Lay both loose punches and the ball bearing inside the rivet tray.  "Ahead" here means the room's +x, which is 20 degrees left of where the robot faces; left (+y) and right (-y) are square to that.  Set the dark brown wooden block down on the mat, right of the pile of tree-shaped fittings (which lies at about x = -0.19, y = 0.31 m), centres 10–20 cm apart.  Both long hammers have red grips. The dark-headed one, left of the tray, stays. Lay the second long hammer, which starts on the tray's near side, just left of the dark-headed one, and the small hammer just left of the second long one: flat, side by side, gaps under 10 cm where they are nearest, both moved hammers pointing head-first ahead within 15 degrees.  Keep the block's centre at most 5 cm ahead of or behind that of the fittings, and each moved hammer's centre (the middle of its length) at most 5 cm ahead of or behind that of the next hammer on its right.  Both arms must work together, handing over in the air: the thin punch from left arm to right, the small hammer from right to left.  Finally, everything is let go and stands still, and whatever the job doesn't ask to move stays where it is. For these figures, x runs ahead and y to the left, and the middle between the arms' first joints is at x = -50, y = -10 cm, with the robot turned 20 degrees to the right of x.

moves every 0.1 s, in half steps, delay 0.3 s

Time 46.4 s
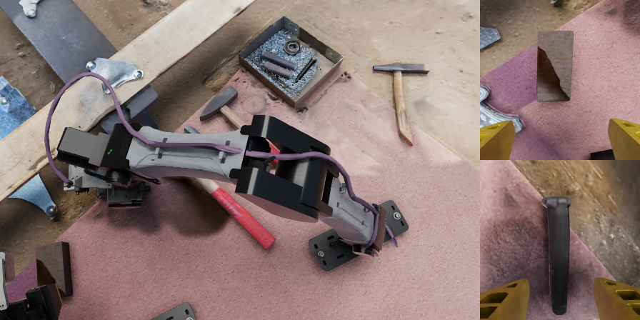C574 R443691287470595497492500600048 L416667237490593535596500527068

hold
R496516500
R494534499502502501500
R492546498502502501495
R493552501501502503495
R496544503502504501490
R498534503502504501493
R498526503501504503489
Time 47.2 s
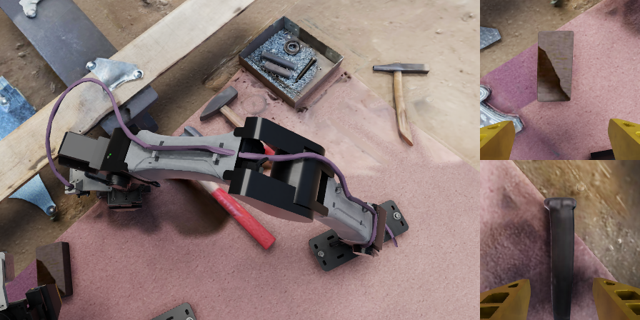C574 R442695287471596497491500600045 L416667237490593535596501527068

R501522503501504503492
R503520502500504500467
R505518503500504500471
R506514501498504499483
R506514501500504500482
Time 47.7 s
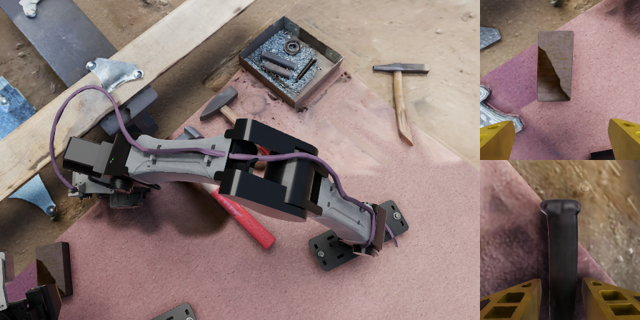C574 R441700287470595497491500600024 L416667237490593535596501527068

R506514501500504500482
R506514501
R506514501
R506514501
R506514501
R506514501
R506514501
R506514501
R506514501
R506498501
R506482501
R506442501
R508402502
R523376515500506500490
R532356532502510505490
R564370561502520508490
R591394590503526511490
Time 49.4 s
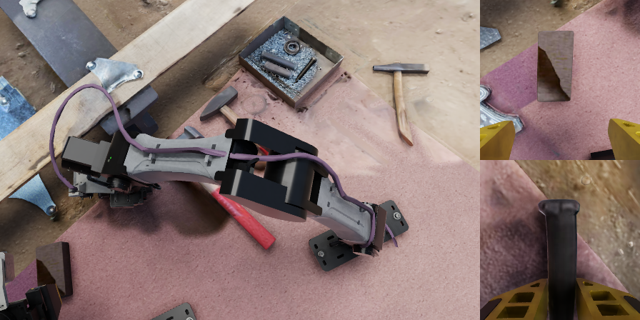C574 R443698287473596497491501600019 L416667237490593535596501527068

R616430611504532509490
R631460613502534505490
R625470609502530508490
R615466606505528512490
R608460606507526516490
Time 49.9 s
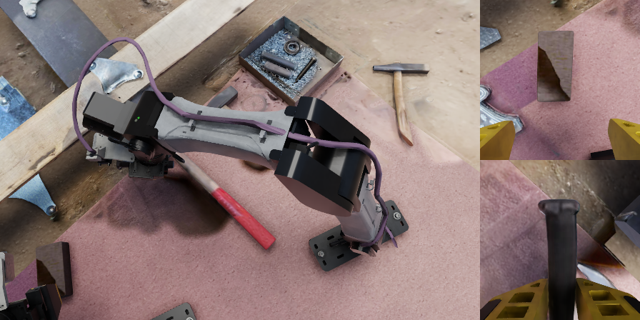C574 R462684302475597501509501600019 L416667237490593535596501527068

R605456607509526517490
R608460606509524517490
R610464606508524514490
R613468605509524512490
R612468602508522511490
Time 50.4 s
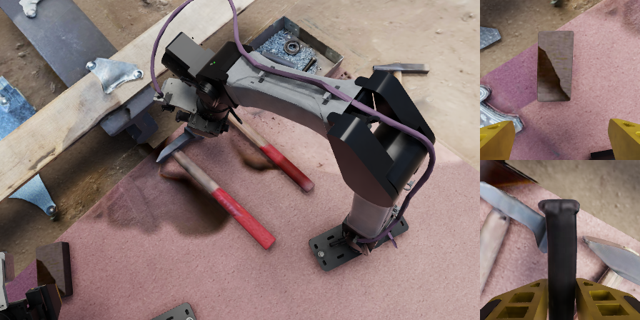C574 R486684321477597506530501595019 L416667237490593535596501527068

R614470599508522509490
R616470600508522509490
R612470602508522509490
R608472606507520508490
R592496593505516507490
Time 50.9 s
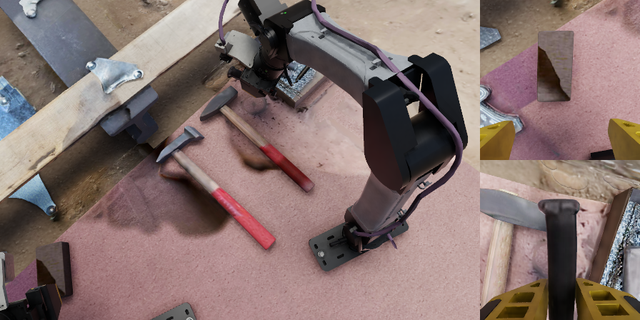C574 R512683343477597512550501586019 L416667237490593535596501527068

R577516575505512507490
R544534543503506506490
R521538532506502506490
R501526523509498508490
R496520516509498508490
